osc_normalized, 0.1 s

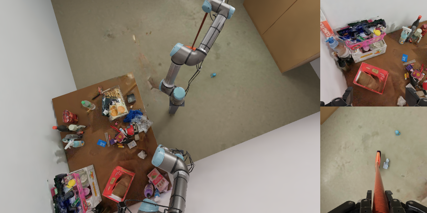R -203 -1005 1250, -5 -28 -96, 18 94 -29, 27. L 370 529 1496, 46 0 -89, 1 -100 0, 88. Camera 162 122 2456, 1 -19 -98, -100 -5 0

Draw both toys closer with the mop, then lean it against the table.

[-0.001, -0.013, -0.037, 0.000, 0.000, 0.000, 1.00, 0.000, 0.000, 0.000, 0.000, 0.000, 0.000, -1.00]
